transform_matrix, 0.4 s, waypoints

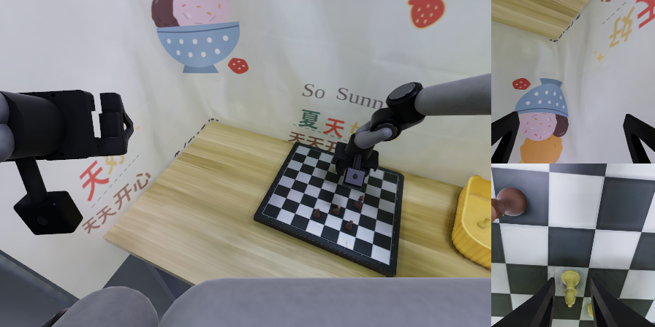R 499 -215 41, -1 1 -100, 37 93 0, 31. L 322 263 343, 78 0 -62, -4 100 -4, 89. Base. Camera 61 60 542, 70 0 -71, 0 -100 0
right matrix: -0.927 0.374 -0.008 0.499 0.374 0.927 0.007 -0.215 0.010 0.003 -1.000 0.041; gripper: 0.031
left matrix: -0.619 -0.038 0.784 0.322 -0.057 0.998 0.004 0.263 -0.783 -0.042 -0.620 0.343; gripper: 0.089
base: 0.000 0.000 0.000

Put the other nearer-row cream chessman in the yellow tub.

right matrix: -0.930 0.367 -0.001 0.502 0.367 0.930 0.003 -0.217 0.002 0.002 -1.000 0.044; gripper: 0.032
